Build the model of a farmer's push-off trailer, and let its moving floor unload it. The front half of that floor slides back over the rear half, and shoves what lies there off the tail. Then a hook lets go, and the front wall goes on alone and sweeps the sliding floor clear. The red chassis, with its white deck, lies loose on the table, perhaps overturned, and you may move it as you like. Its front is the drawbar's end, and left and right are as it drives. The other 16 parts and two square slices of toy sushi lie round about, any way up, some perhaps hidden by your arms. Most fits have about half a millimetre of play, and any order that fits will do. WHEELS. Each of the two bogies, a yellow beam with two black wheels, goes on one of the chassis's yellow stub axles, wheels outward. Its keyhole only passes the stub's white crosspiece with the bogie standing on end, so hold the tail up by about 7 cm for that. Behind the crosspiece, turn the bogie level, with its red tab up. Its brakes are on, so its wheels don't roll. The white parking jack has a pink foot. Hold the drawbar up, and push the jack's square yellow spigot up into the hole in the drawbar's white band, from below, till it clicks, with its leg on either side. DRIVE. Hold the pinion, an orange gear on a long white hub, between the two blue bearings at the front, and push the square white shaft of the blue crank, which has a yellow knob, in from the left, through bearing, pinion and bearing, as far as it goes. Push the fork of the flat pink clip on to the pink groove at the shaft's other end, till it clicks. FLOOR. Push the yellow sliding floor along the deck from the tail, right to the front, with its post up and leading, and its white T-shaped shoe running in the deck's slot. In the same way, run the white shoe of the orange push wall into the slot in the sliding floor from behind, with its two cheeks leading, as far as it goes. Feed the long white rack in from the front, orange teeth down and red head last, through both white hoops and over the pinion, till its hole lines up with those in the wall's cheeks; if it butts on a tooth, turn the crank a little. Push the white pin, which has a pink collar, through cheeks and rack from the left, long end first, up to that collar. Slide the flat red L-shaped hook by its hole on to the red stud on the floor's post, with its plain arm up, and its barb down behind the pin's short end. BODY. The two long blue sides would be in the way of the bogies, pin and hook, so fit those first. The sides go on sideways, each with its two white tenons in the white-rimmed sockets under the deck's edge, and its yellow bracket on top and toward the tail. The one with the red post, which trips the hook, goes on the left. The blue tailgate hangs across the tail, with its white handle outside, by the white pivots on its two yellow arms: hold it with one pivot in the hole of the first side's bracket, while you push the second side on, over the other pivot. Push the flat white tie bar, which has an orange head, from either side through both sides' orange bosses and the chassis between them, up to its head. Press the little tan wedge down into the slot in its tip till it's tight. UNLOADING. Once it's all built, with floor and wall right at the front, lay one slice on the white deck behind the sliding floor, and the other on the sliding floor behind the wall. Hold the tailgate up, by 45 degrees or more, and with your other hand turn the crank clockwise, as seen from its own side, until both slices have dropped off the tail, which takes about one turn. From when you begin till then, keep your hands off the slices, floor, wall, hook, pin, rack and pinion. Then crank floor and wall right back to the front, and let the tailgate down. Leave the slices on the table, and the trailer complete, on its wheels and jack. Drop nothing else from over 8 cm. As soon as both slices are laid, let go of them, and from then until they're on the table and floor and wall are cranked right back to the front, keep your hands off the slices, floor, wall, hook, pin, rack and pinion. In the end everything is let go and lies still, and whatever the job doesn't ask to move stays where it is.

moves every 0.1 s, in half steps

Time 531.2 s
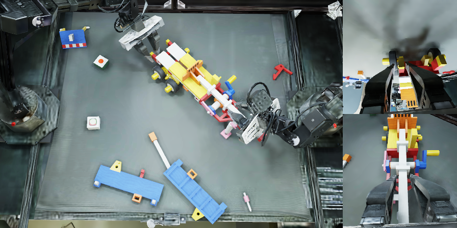C569 R544724341440554560571501570025 L487736389534585461574501567020

L490502518
L490502515
L493502511
L496502505
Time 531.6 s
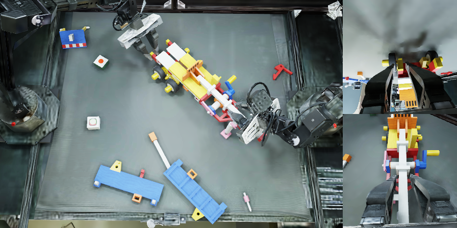C569 R544724341440554560571501570025 L486736391535586462574501568020

hold
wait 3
R506494494 L498490504
R513488487 L492482510
R523478479 L488466514
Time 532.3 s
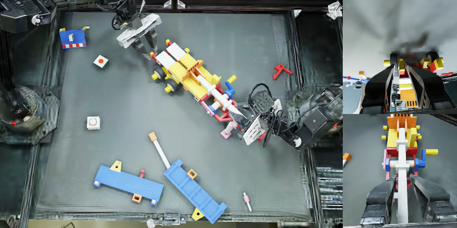C569 R546723340441554560571500570025 L484736391533586461574502567020

R528472472 L489452521
R507468461496492505500 L516438519506494490500
R486466453493482509500 L540434513507488484500
R464466447492474510500 L566436500507482480500
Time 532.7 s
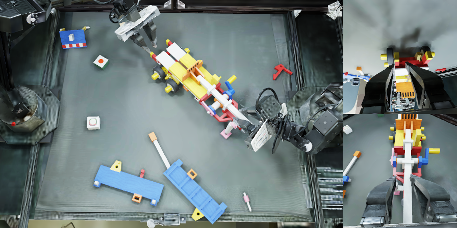C569 R547719334437553556568503573025 L484730394537585462571500570020

R452464443491470512500 L578438493506480475500
R459470450493474511500 L570448488506486478500
R461470454493476511500 L571446486505484476500
R461468451494474510500 L575440485502482476500
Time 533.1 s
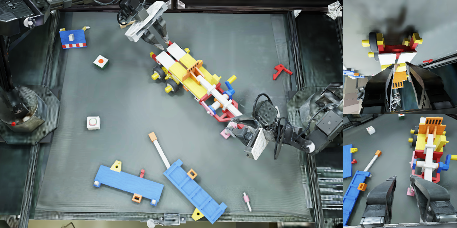C569 R539714324424551541552510585025 L497723394551580470561491579020

R460464449494472510500 L577436484502480476500
R461462446497470511500 L578432482501480474500
R460458449498470513500 L578430479500478472500
R465462453497474511500 L573428482498478473500
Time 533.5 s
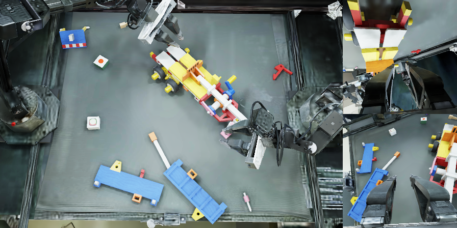C569 R533710314416548525535513593025 L508715392564573477548485586020

R466458451498472513500 L571426479495478473500
R468456447500470512500 L570424477493476472500
R472458454500474512500 L562426479495480475500
R474458453502472511500 L561424478492478475500
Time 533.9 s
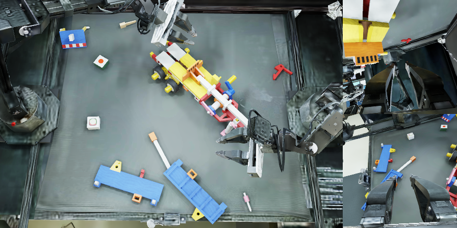C569 R528705305410543509517514598025 L519707389575564484533484593020

R475456447504468511500 L563420476491476473500
R481460456502474511500 L552426478492480475500
R483458452503472510500 L552424474489480474500
R484456446507468512500 L553418475484474473500
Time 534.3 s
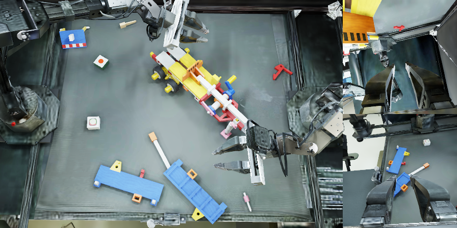C569 R525700295408539493497510599025 L527699387584553491518488598020

R486462462503476510500 L541430478488482479500
R492464458506474510500 L540426474487482478500
R491460450509468511500 L545422473482476474500
R495458440513462511500 L546414475475470470500
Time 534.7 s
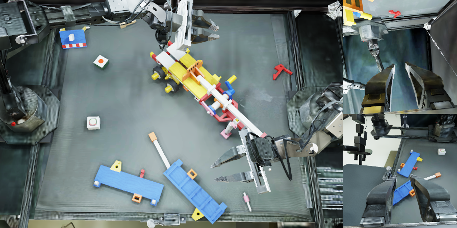C569 R524696286409536477477504597025 L534691384590543499503497600020

R496462442514462512500 L546414463474470471500
R502468445516462511500 L540416465475470470500
R503474447517462509500 L538416466478468471500
R508484447516462504500 L533422462480466470500
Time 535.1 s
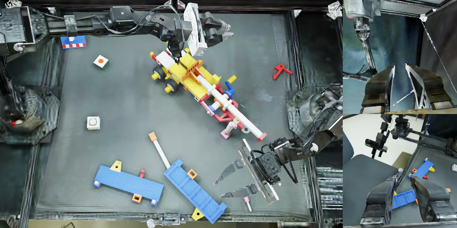C569 R526693275416535459453492588025 L541682380594531512483512598020

R514496445515462498500 L531422458481464476500
R508498467510476497500 L517442466487478478500
R513504467507476491500 L511450463487480475500
R519510461505472485500 L509452469488476472500
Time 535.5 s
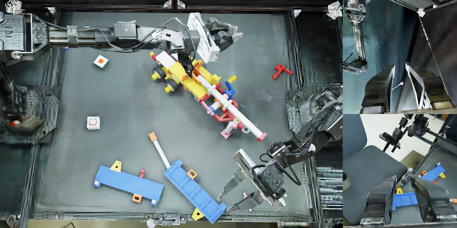C569 R529695267427542446436487576025 L545675375594523525469527591020

R527516456505466481500 L508454463485472471500
R532516455506464478500 L506470448478474476500
R532520464510464482500 L502490452472474480500
R531524474516464488500 L498500466467472480500
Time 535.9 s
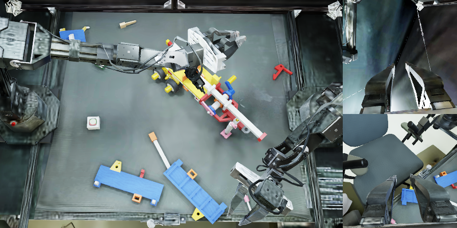C569 R536700259447554434419491558025 L545673369591516539458543580020

R529526485519464493500 L493504469465472481500
R526528494521466497500 L489510469465472484500
R523530503522468498500 L487518466464472487500
R521532508525468499500 L482522462464472487500
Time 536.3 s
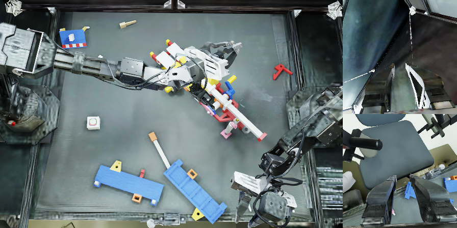C569 R543707258464565433408487536025 L542677365584518552449561560020

R520534514527468498500 L477530458465472488500
R517534518527470498500 L474536457466470490500
R517536525528470497500 L468544454467468492500
R517538529528472497500 L464548452468466493500
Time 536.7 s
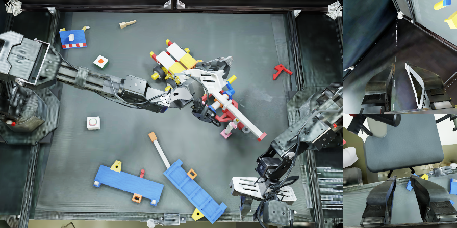C569 R548715262479578441402484513025 L537686359573527563442573536020

R508520521517482497500 L477528465479478496500
R506516522516484495500 L474528464482480497500
R506520529519484496500 L465536465479476496500
R506520526516486495500 L467534464482478497500
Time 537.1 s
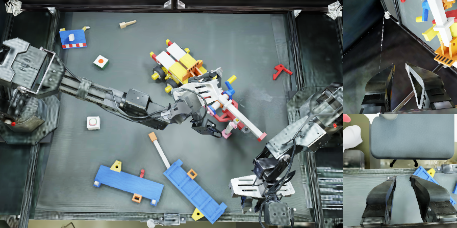C569 R551721266489586450401486498025 L531693355563535569438577518020

R507520528518486494500 L464536456486478499500
R508520533519484493500 L459540455484476500500
R507520531518484494500 L461538458486476499500
R507524540521482492500 L460538456488478500500
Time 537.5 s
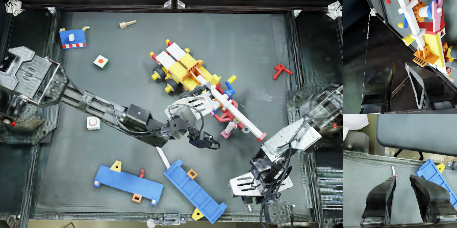C569 R553726272497592461402491485025 L523702349552542575435576502020

R508528544524482490500 L459536459491480501500
R507518535519488493500 L469526467493484500500
R504520526513492495500 L476518472496488500500
R502522520509494495500 L482510478497492499500
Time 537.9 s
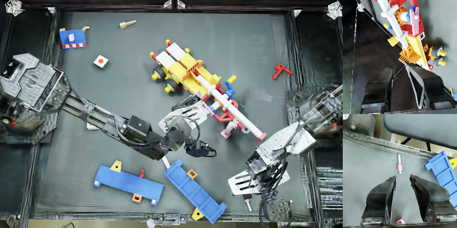C569 R555731278504596472403497475025 L517708345543546578433574492020

R501524518509494495500 L486508480497492499500
R502520515507498496500 L491506477
R502518508 L495500484
R502514503 L501496486
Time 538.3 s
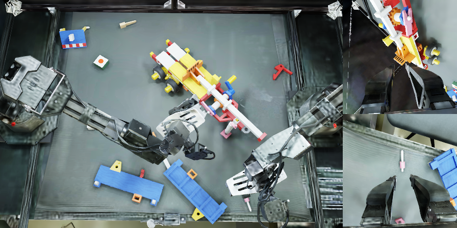C569 R555735280506597477404500472025 L515709343540547578433574490020

R503516501 L501496490
R504516500 L501494490
R507516500 L503494489
R506514499 L501494490
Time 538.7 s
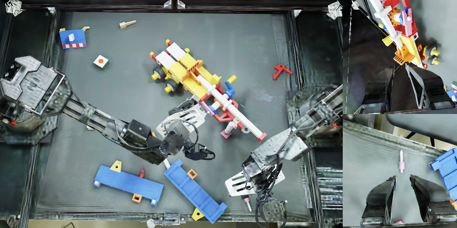C569 R555738280506597477404500473025 L515709343540547578433574489020

R506510499 L502494492
R507504500 L504494495
R507502500 L502494499
R506500499
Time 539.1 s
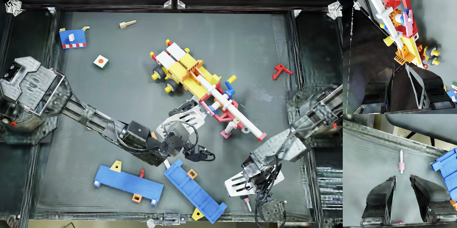C569 R555738280506597477404500473025 L515709342541547578434574490020

R507500500
R507500500
R505500501
R502496499
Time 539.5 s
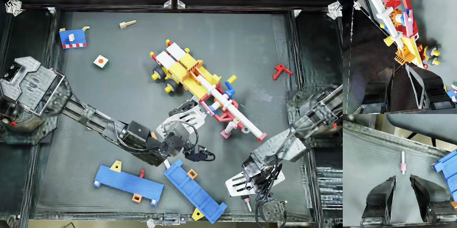C569 R556739280507597477404501473025 L515709342541547578434575490020

hold
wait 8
R499504498
R498510497
R498514497
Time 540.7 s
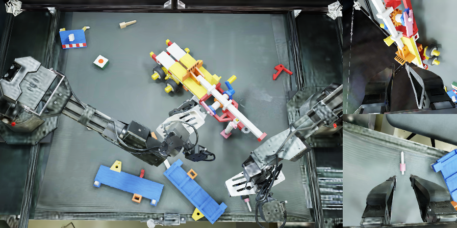C569 R555739280506597476404500474025 L515709342541547578434575490020

R498518497
R500522496
R499522494
R501522495
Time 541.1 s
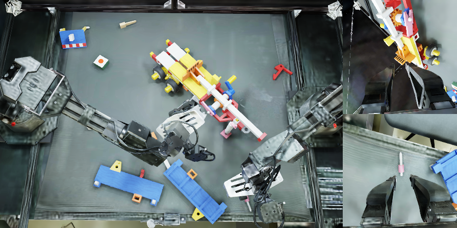C569 R555740279506597476403500474025 L515709342541547578434575490020

R504522495
R503522493
R506524494
R509526495
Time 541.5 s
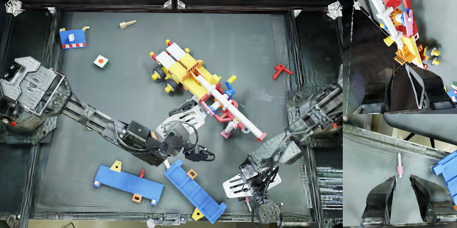C569 R554743279506597475403499475025 L515709342541547578434575490020

R507524496
R508524493
R509524492
R509526492502496496500
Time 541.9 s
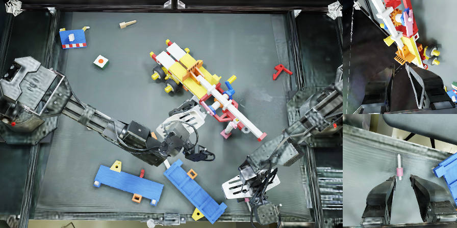C569 R554745278506597476403500475025 L515709342541547578434575490020

R510526494
R510526494
R510522494
R510518497
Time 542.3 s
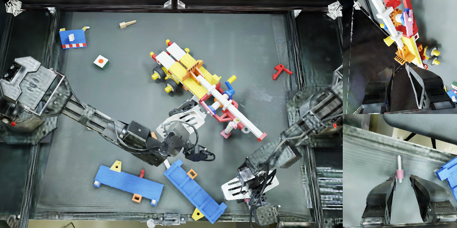C569 R554747278506597476403500475025 L515709342541547578434575490020

R510514497
R510512497
R510512497
R510512497
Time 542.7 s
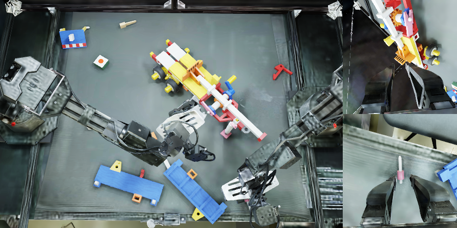C569 R554748278507597476403500474025 L515709342541547578434575490020

R506508499
R503504498
hold
hold
hold
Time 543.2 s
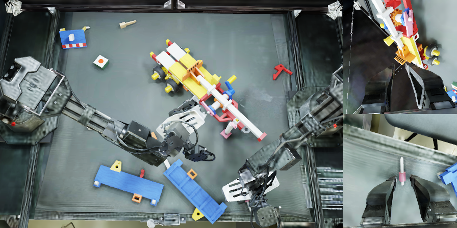C569 R555749278508597476404501473025 L515709342541547578434575490020

R500500500500500500475
R500500500500500500475
R499500498498500501488
R500500500500500500489
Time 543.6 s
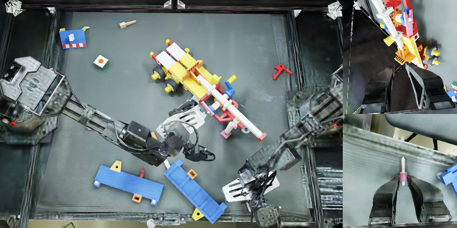C569 R555749277508597476404501473012 L515709342541547578434575490020

R500500500500500500489
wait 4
R500490500
R500478500
R500460500
R495444496
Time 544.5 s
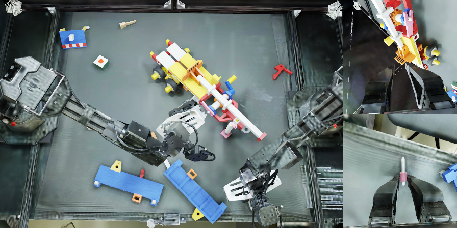C569 R556747279509597478404503473012 L515709342541547578434575490020

R490430499
R486420504496504505490
R482410517496510505490
R480404528496514505490
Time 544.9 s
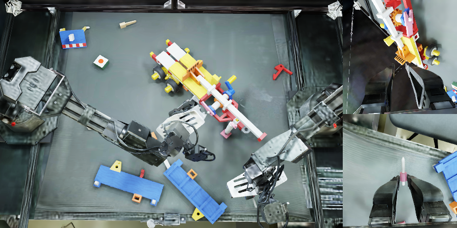C569 R557735280509597478403503474012 L515709342541547578434575490020

R477398544496518505490
R476392554498520504490
R475384564498524504490
R474380569498524504490
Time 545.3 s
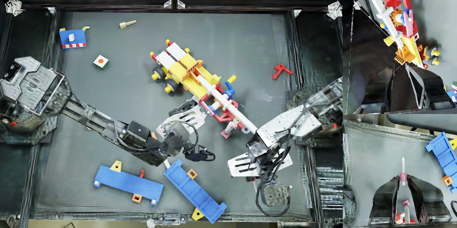C569 R554719290506597477401503485012 L515709342541547578434575490020

R473380579498528504490
R475384583498530504490
R474390590498532504490
R474394597498532504490
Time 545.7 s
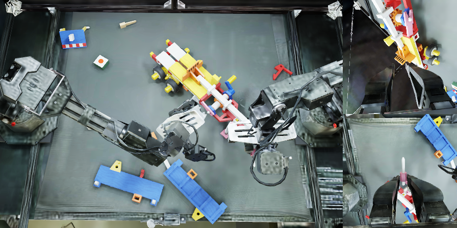C569 R551701304502597476400503501012 L515709342541547578434575490020

R472402605498536504490
R473412611498536504490
R475434603499534505490
R480452591499530505490
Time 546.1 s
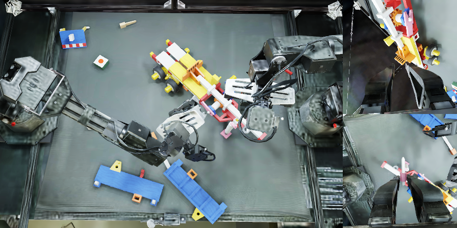C569 R548689322497597476402503522012 L515709342541547578434575490020

R479462582499528505490
R485472558498518504490
R484484559498518504490
R482494567499522503490
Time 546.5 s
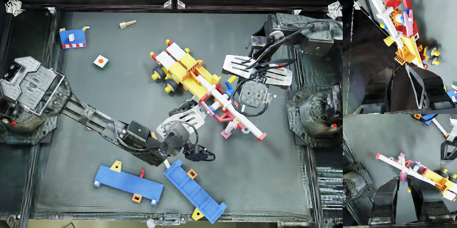C569 R546686332494597476405502532012 L515709342541547578434575490020

R478500583499526503490
R481498562499520503490
R482508560499520503490
R480518563500520504490
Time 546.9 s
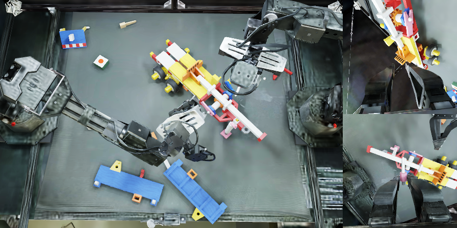C569 R544688343491597477410502543012 L515709342541547578434575490020

R481528577499524503490
R488524558498518501490
R489532556498518501490
R487542557498518501490
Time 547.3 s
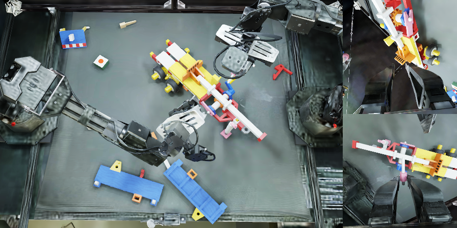C569 R542693355487597479416501554012 L515709342541547578434575490020

R486552567498522501490
R491538552497516499490
R492540549498516501490
R490550550498516501490
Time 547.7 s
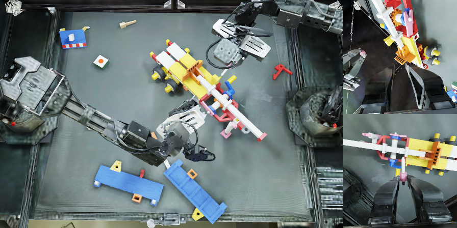C569 R540701363485597480422501562012 L515709342541547578434575490020

R489560560498520501490
R493544544497514499490
R494544541498514501490
R493552539498514501490
